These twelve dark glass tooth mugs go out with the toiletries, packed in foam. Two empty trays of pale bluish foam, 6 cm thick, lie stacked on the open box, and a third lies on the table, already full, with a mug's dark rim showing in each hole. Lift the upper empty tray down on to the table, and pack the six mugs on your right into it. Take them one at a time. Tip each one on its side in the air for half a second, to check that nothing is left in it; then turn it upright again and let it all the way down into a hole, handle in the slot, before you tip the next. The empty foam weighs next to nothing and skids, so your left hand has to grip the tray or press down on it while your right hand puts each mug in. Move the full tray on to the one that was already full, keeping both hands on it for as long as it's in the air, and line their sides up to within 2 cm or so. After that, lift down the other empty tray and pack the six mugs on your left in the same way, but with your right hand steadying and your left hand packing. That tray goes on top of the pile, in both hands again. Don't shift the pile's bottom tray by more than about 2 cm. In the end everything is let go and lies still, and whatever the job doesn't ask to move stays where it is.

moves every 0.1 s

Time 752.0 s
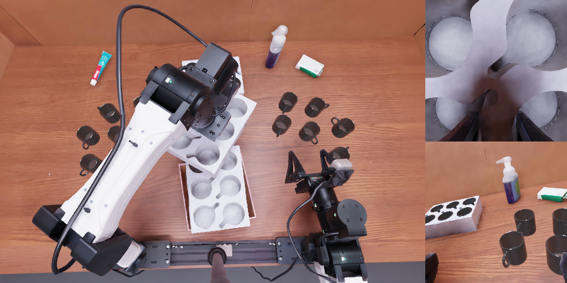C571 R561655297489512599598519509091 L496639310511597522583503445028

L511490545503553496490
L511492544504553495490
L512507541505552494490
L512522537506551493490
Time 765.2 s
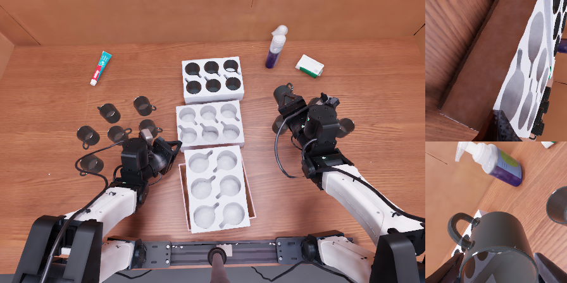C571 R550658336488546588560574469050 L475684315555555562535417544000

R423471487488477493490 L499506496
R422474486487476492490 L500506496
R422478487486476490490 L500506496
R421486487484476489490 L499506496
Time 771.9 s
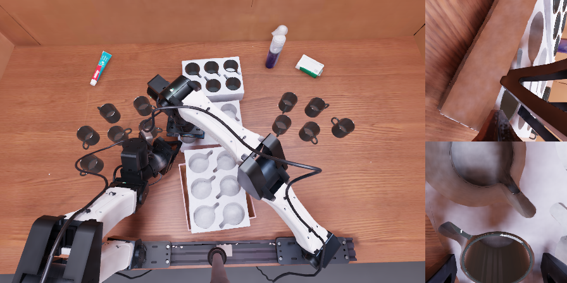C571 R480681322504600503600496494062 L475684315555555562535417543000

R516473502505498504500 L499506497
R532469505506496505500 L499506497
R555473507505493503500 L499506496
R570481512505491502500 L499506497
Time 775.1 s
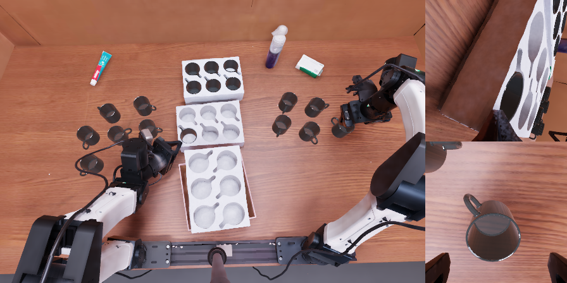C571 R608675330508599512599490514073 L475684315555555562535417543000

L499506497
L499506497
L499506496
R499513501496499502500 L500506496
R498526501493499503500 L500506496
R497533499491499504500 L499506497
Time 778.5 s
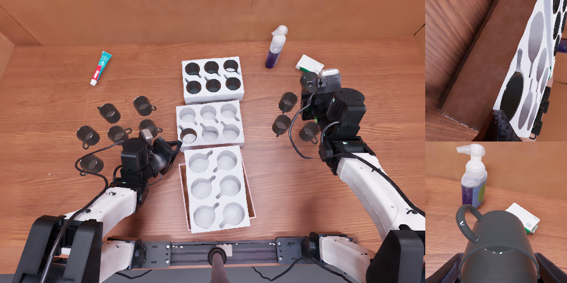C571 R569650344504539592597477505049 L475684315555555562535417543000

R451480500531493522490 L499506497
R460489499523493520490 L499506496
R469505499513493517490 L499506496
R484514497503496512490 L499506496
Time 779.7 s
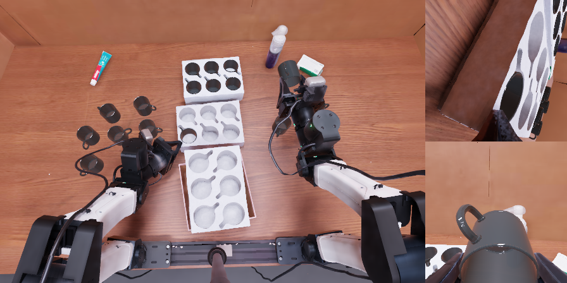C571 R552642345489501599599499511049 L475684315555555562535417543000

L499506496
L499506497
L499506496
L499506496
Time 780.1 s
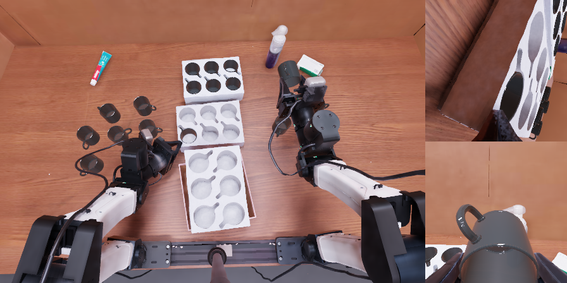C571 R552642345489501599599499511049 L475684315555555562535417543000

L499506496
L499506496
L499506496
L500506496
R489504495493497501490 L500506496
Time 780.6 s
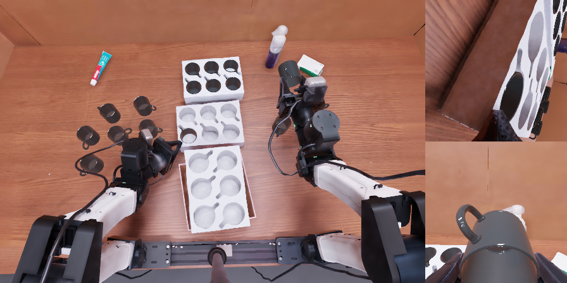C571 R552644345489503599599499511049 L475684315555555562535417543000

R477508489486494503490 L499506497
R460505481477490507490 L498506497
R449490477474489510490 L499506497
R441479479473490511490 L499506497
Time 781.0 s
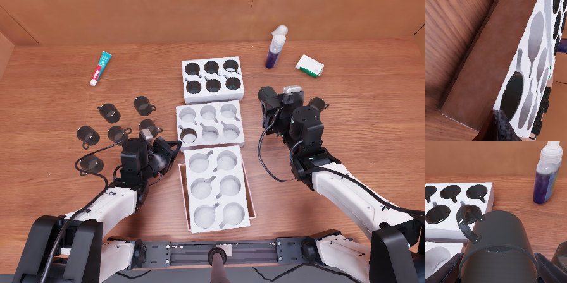C571 R539658336479543588598507520049 L475684315555555562535417543000

R438473482474492511490 L499506497
R436479482472495508490 L499506497
R435486482469497505490 L500506496
R433497482466499500490 L499506496
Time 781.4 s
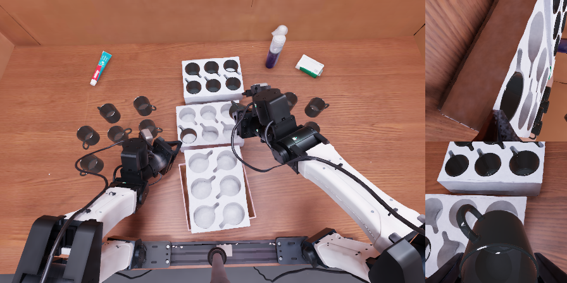C571 R518658326472575560596517524049 L475684315555555562535417543000

R433502481466501497490 L499506497
R444507487473503495490 L499506497
R455510494479505495490 L499506497
R475512500487505497490 L499506497
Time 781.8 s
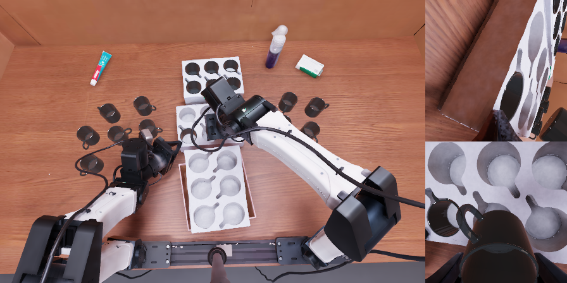C571 R501665320482593530597513519049 L475684315555555562535417543000

R486512505493504499490 L499506496
R494503505497503501490 L499506497
R495496505 L499506497
R495491505 L500506496
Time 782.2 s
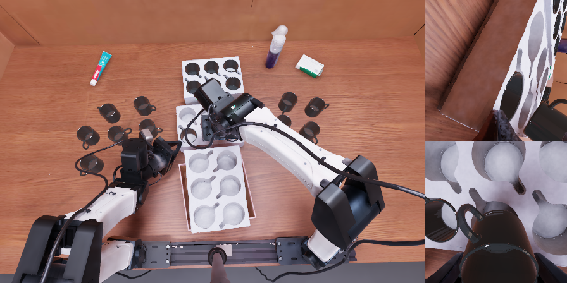C571 R500669320485595526598512515049 L475684315555555562535417543000

R495491505 L500506496
R495491505 L499506497
R495491505 L498506497
R496493504 L499506497
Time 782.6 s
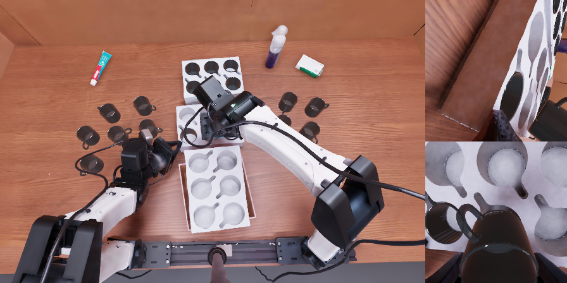C571 R499667321484595528598513515049 L475684315555555562535417543000

R498498502 L499506497
R499500500 L499506497
L499506497
L499506497
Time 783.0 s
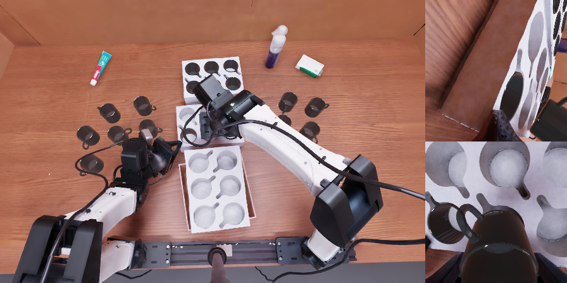C571 R499667321483595527598513515049 L475684315555555562535417543000

L499506496
L499506496
L499506497
R500504500499500499490 L499506496
R499508501 L500506496
R499510501498500498490 L500506496
R500510500 L499506497
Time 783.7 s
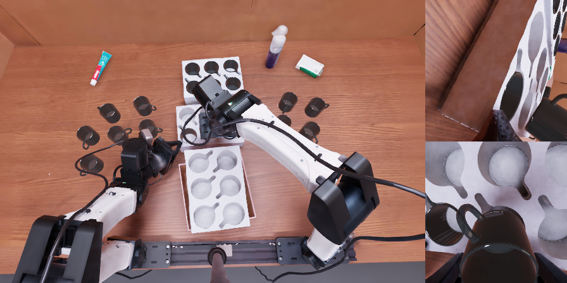C571 R498669321484595525598512515049 L475684315555555562535417543000

R501508500499500498490 L498506497
R503507499 L499506497
R503508499499500498490 L499506497
R504510498 L499506496
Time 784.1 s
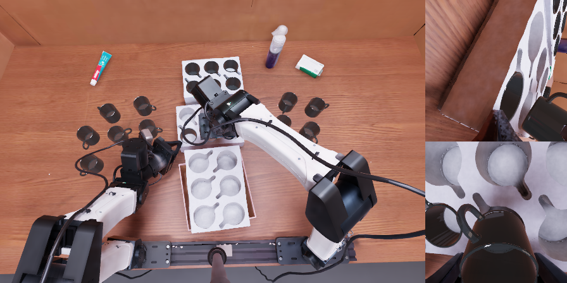C571 R498670321485596525598512515049 L475684315555555562535417543000

R503512498498499498490 L499506497
R503513498497499497490 L499506497
R503515498497499496490 L499506497
R502513498497499495490 L499506497
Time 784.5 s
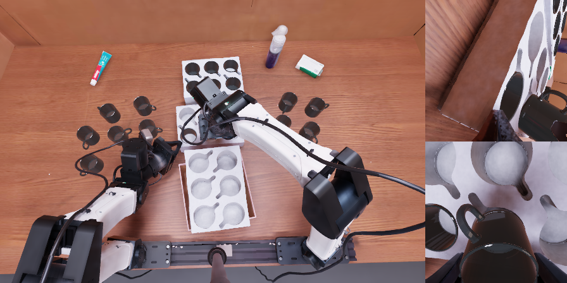C571 R498673321486596523598511515049 L475684315555555562535417543000

R501512499494499493490 L499506497
R500512500491500491490 L499506496
R499514503490500490490 L500506496
R498516505489500489490 L500506496
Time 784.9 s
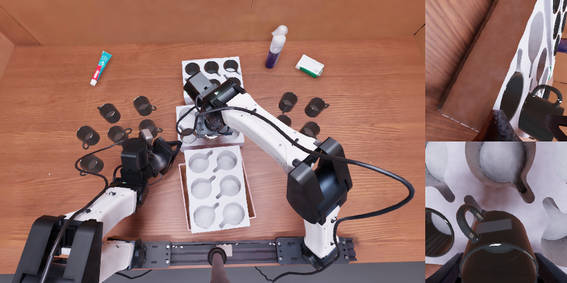C571 R497675322494599513599504514049 L475684315555555562535417543000

R497519505492500491490 L499506497
R497522505495500494490 L498506497
R499515503498499497490 L499506497
R500506502 L499506497
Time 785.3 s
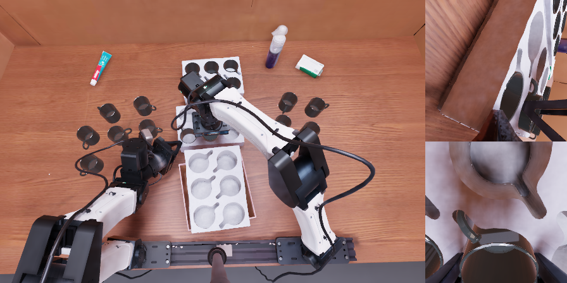C571 R496681323501600506599499514049 L475684315555555562535417543000

L499506497
L499506497
L499506497
L499506497
L499506497
L499506497
L499506497
L499506497
L499506497
L498506497
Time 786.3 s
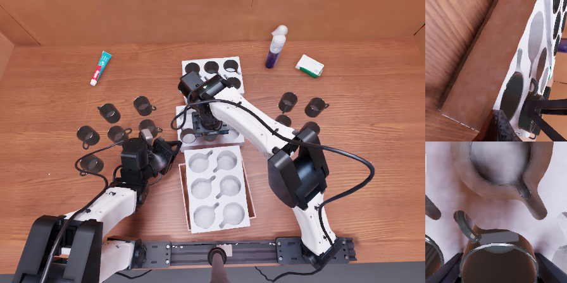C571 R496681324501600506599499514049 L475684315555555562535417543000

L498506497
R501500500500500499514 L499506497
R501500500500500499513 L500506496
R500500500500500500509 L499506496
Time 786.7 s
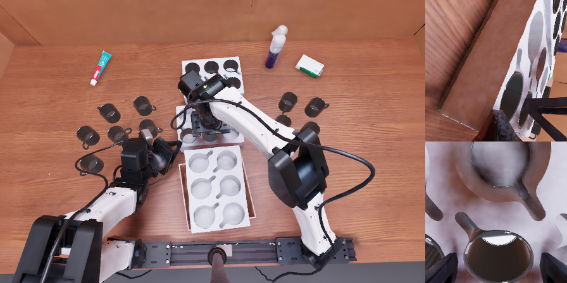C571 R496680324501600507599498514061 L475684315556555562535417543000

R500502499 L499506497
R501502498 L499505497
R501502498 L499506497
R501494499501500501500 L499506497
R501485499503500502500 L499506497
R515478503504497504500 L499506497
R529470506506493506500 L499506497
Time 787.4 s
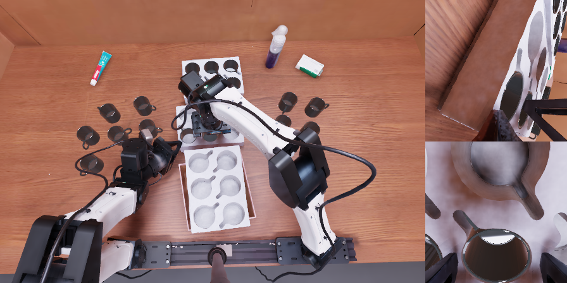C571 R498680324501600507599498516061 L475684315556555562535417543000

R550470512507488507500 L499506497
R564472518507484508500 L499505497
R570480517507480507500 L499506497
R569487514506477507500 L499506497
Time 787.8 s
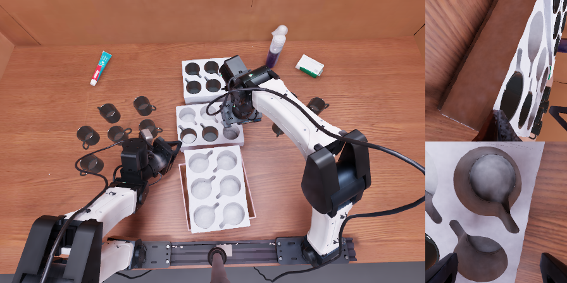C571 R520675331495599513597502526061 L475684315556555562535417543000

R565489511507476506500 L499506497
R563488512509475506500 L499506497
R562487512511475505512 L499506497
R563487512512475505512 L499506497
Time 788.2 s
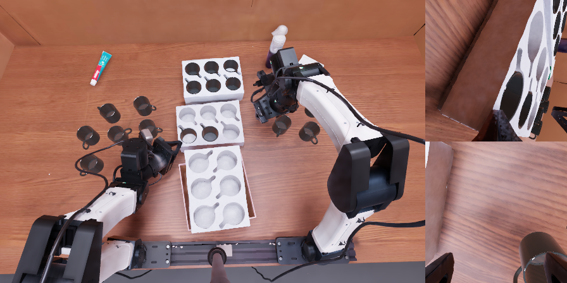C571 R544675338489598518590502543070 L475684315556555562535417543000

R562487512513475504506 L499506497
R562487513514475503500 L499506497
R560487513515474501500 L499506497
R559487514516474500500 L499506497
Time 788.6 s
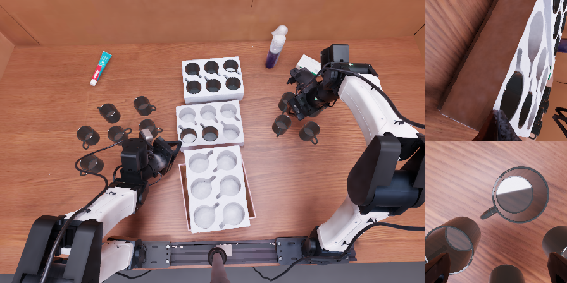C571 R569674342485595525581497559072 L475684315556555562535417543000

R559488517516473499500 L500505497
R560489522517473498500 L499506497
R539500519512478499500 L499505497
R518510511506483501500 L499505497
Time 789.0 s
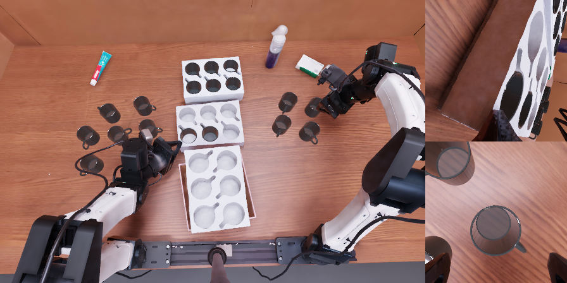C571 R589674346483593533568487572072 L475684315556555562535417543000

R500507507503489503500 L499506497
R495500507504493504500 L499506497
R494494506504496503500 L499506497
R494493506504497503500 L499506497
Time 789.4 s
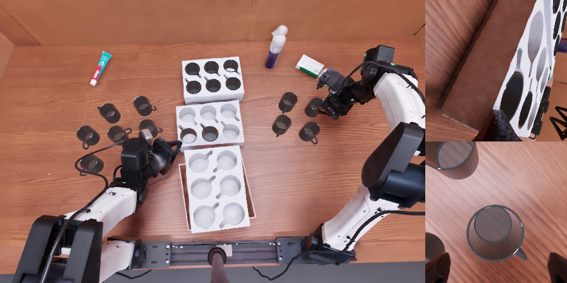C571 R589677346480593531563488577072 L475684315556555562535417543000

R495493506504498503500 L499506497
R496493505504499503500 L499506497
R496494504503499503500 L499506497
R497495503502500502500 L499505497
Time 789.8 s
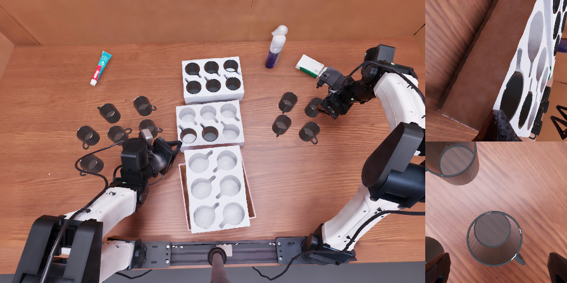C571 R588676347478592533562487577072 L475684315556555562535417543000

R498495502 L499506497
R499497501 L500506497
R500497500 L500505497
R501498500 L499506497
R501498500 L499505497
R500498500 L499505497
R500498500 L499505497
R501498500 L499506497
R501498499 L499505497
R501498500 L499506497
L499505497
L499506497
R497510502498500501500 L499505497
R494523504495499502500 L499505497
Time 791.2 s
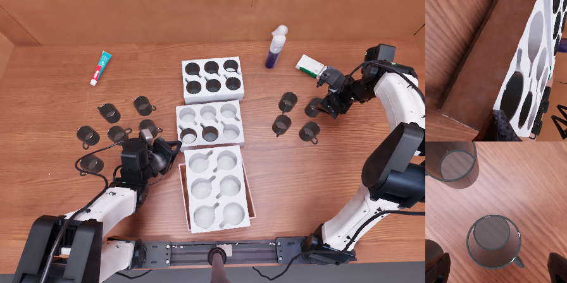C571 R588675348477591534562487577072 L475684315556555562535417543000

R495531504493500502500 L499506497
R496540501490500503500 L499505497
R496535498491500503500 L499506497
R497524498494500502500 L499506497
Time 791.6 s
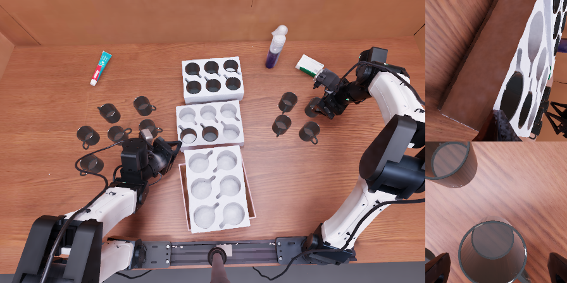C571 R587682349476592530562492578072 L475684315556555562535417543000

R497515499496500501500 L499506497
R497513499497500501500 L499506497
R497513499497499501500 L499506497
R497513499497499501500 L499506497
R497512499497499501500 L500506497
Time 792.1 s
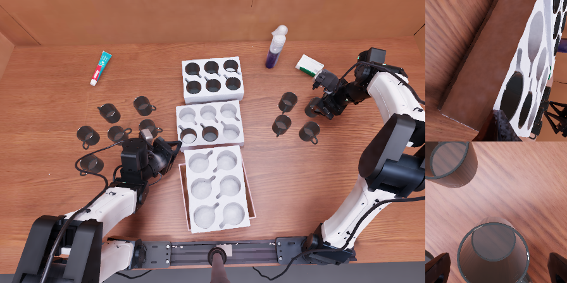C571 R587684349475593528563493578072 L475684315556555562535417543000

R498509499 L500506496
R499504500499500500464 L499506497
R500501500499500500464 L499506497
R500500500500500500483 L499506497
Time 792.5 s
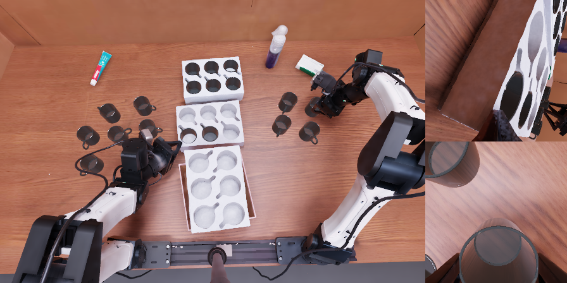C571 R587685349475593527562495578050 L475684315556555562535417543000

R500500500500500500487 L499506497
R500500499500500500487 L499506497
R500500499500500500487 L499505497
R500486499503500499490 L499505497
R499473499507500499490 L499505497
R488451498518503498490 L499505497
R478430497529506497490 L499506497
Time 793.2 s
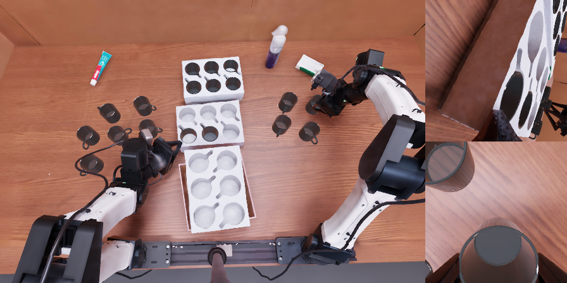C571 R587684350476592532563489577050 L475684315556555562535417543000

R461421492537510501490 L499506497
R451426488540513506490 L499506497
R447443480536514514490 L499506497
R448457477532513520490 L499505497
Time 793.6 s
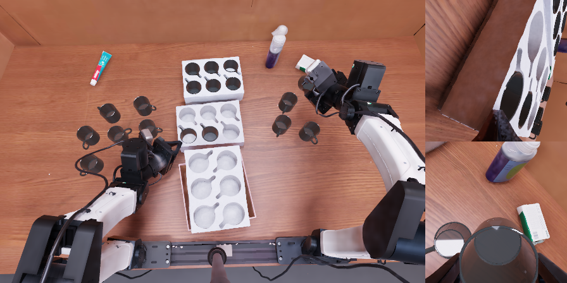C571 R569655351480558579569451553050 L475684315556555562535417543000

R454462478530512525490 L499506497
R459463479529511528490 L499506497
R463464481527508531490 L499506497
R465465482526505533490 L499506497
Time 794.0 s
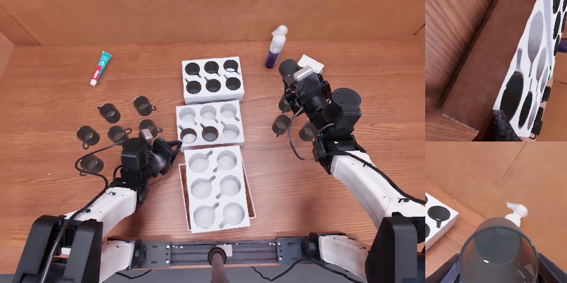C571 R551639347472512595583452530050 L475684315556555562535417543000

R468468484524502535490 L499506497
R469473486522499536490 L499506497
R477491491513498532490 L499506497
R485500495507497527490 L499506497
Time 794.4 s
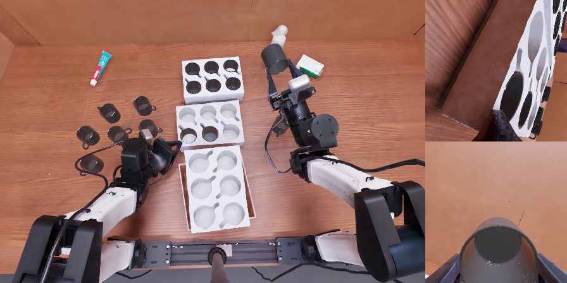C571 R538625343468469590593473524050 L475684315556555562535417543000

R498504498501500518490 L499506497
R505506499497502510490 L499506497
R509503499497504506490 L499506497
R508502498499504504490 L500506497
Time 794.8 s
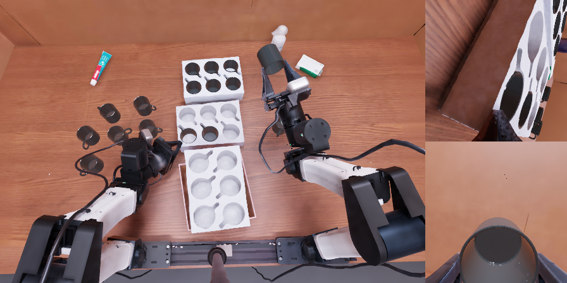C571 R536626343470466589595482525050 L475684315556555562535417543000

R507501497499504503490 L499506497
R507502497499503502490 L499506497
R506502497499503502490 L499506497
R505500497 L499506497
